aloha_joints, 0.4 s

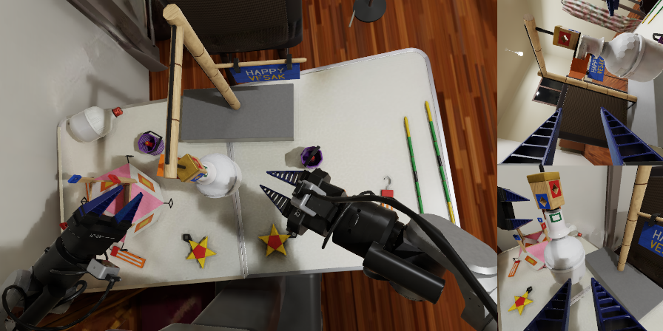R joints -19 -97 48 -127 -21 -23 -46, 322 -127 324, 42 87 -27, 89 -45 -8, 28. L joints 36 53 -2 -137 -16 -22 109, 295 148 358, 68 -73 0, -23 -22 -95, 53. Camera 284 -201 903, 11 19 -98, 0 -98 -19
[0.634, 0.930, -0.040, -2.389, -0.279, -0.388, 1.899, 0.51, -0.328, -1.689, 0.833, -2.225, -0.359, -0.399, -0.798, 0.27]

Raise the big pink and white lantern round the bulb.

[0.699, 0.949, 0.016, -2.327, -0.205, -0.493, 1.831, 0.52, -0.108, -1.708, 0.738, -2.207, -0.556, -0.385, -1.015, 0.27]
